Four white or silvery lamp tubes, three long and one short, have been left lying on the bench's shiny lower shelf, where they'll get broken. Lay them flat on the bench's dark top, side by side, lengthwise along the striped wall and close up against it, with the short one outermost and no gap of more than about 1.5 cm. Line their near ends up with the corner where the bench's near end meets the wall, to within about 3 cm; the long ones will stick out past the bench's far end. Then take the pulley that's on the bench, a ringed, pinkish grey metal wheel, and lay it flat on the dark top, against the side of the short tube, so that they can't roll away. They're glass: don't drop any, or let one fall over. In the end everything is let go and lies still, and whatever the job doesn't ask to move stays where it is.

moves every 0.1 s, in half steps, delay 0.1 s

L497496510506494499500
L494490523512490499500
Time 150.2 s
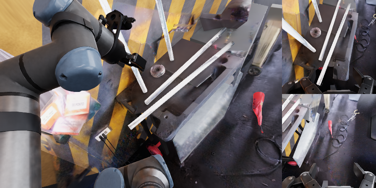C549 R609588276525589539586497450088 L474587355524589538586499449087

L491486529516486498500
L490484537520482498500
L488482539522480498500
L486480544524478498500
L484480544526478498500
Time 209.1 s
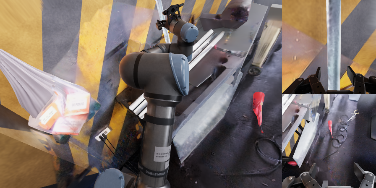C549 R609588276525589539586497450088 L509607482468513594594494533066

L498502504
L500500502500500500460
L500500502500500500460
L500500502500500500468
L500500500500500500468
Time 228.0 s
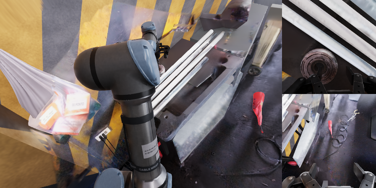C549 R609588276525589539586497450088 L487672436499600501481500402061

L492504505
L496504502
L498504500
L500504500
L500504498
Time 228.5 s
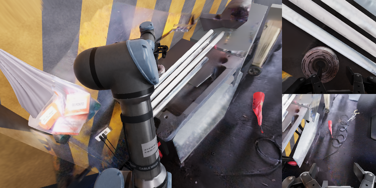C549 R609588276525589539586497450088 L486672437500600500477500403061

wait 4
L500502500
L500504500
L500506502
L500508502
L500508502
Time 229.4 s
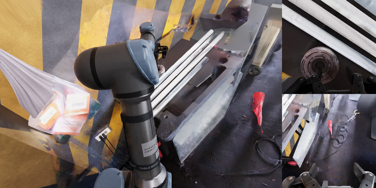C549 R609588276525589539586497450088 L486673437500600500477500403061

L500508502
L500508502
L500508502
L498508502
L498508502
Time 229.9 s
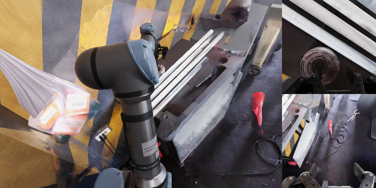C549 R609588276525589539586497450088 L486674437500600500477500403061

L498508502
L498508504
L500508504
L500508504
L500508504
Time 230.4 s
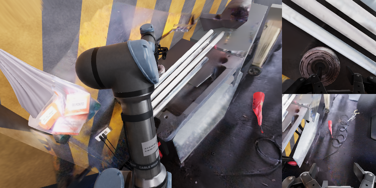C549 R609588276525589539586497450088 L486675437500600500477499403061

L500508504
L500506504
L500506502
L500506502
L500506502
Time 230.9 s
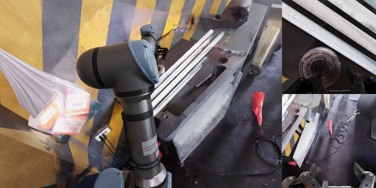C549 R609588276525589539586497450088 L486676438500600500477500403061

L500508500
L500508500
L500508500
L500508500
L500508500
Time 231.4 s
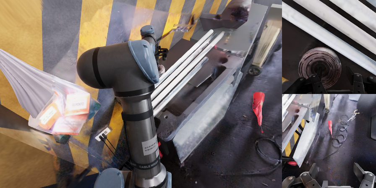C549 R609588276525589539586497450088 L486677438500600500477500403061

L500508500
L500508502
L500508502
L500508502
L500508500
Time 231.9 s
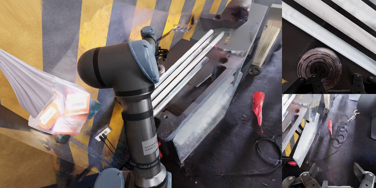C549 R609588276525589539586497450088 L486679438500600500477500403061

L500508500
L500508500
L500508500
L500508500
L500508500
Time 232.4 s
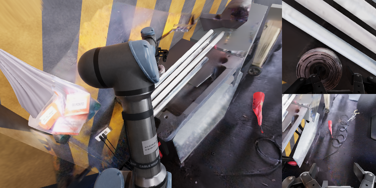C549 R609588276525589539586497450088 L486680438500600500477500403061

L500506500
hold
hold
hold
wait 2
L500498502500500500460
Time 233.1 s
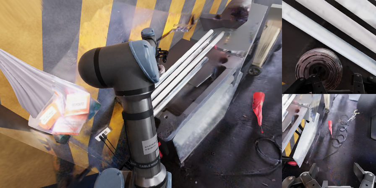C549 R609588276525589539586497450088 L486681438500600500477500403061

L500498502500500500460
L500496500500500500460
L500496500
L500494500500500500460
L500494500500500500460
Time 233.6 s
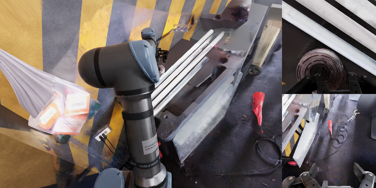C549 R609588276525589539586497450088 L486681438500600500477500403044

L500472500500500500460
L502452498500500500460
L513418493
L525386490
L531380487
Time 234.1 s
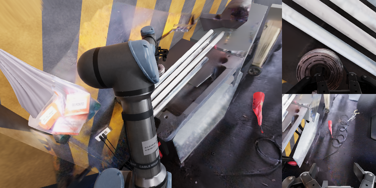C549 R609588276525589539586497450088 L486677437500600499477499403044

L535382485
L525410490
L518438494
L510460497
L506476499
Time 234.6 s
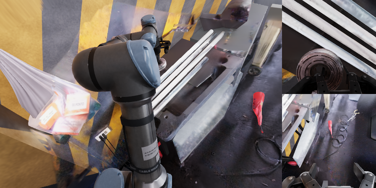C549 R609588276525589539586497450088 L490663435500600499477499403044

L504482502
L502486502
L502488502
L500492502
hold
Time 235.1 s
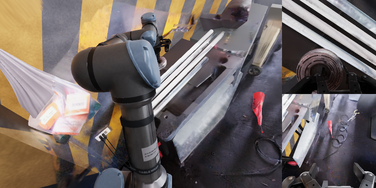C549 R609588276525589539586497450088 L491661435500600499477499403044

hold
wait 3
L504504500500498500490
L514504497500494500490
L529506491500488500490
L549510483500480500490
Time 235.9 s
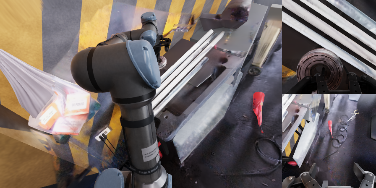C549 R609588276525589539586497450088 L491660435500600500478500402044

L570512477500472500490
L589516467500464500490
L607518460500458500490
L620520452498452500490
L631522445498448500490
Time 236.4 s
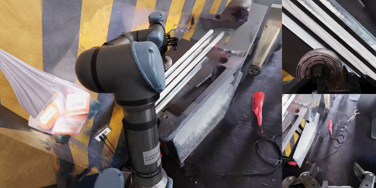C549 R609588276525589539586497450088 L502661432500600501493501400044

L641524438498444500490
L646524430498440500490
L649524423500438500490
L649524417500436500490
L646526414500436500490
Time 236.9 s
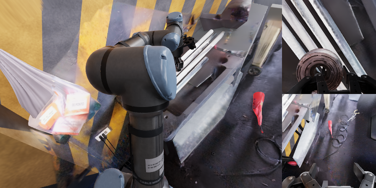C549 R609588276525589539586497450088 L523663423500600500523500403044

L642526412500438500490
L634524411498440500490
L624524414498444500490
L613522417498448500490
L599520422498454500490
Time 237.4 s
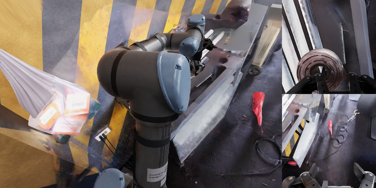C549 R609588276525589539586497450088 L544666410500600500552500415044

L584518432500460500490
L567516443500468500490
L548514457500478500490
L530512473500486500490
L516510482498492500490
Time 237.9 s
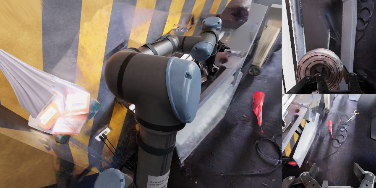C549 R609588276525589539586497450088 L556668401500600500568500426044

L507508491
L503508494
L502506496
L502506498
L500504498
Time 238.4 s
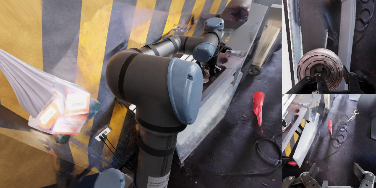C549 R609588276525589539586497450088 L557668399500600500570500428044

hold
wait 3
L498512502
L498524502
L496536504
L496544504
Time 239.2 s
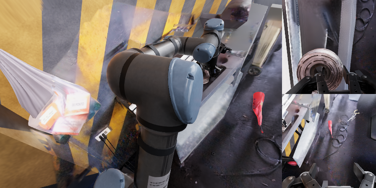C549 R609588276525589539586497450088 L557670399500600499570500428044

L494546505
L496542504
L489536511
L484532518
L476528522
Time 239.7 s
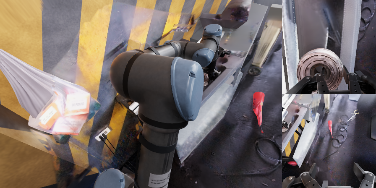C549 R609588276525589539586497450088 L557676400500600499570500428044

L478522522
L474516525
L473510529
L469506531
L474502527
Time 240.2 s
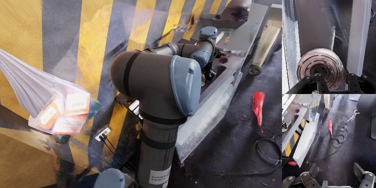C549 R609588276525589539586497450088 L553679403500600499570499428044

L473500529
L473498531
L469498533
L475498529
L473500531
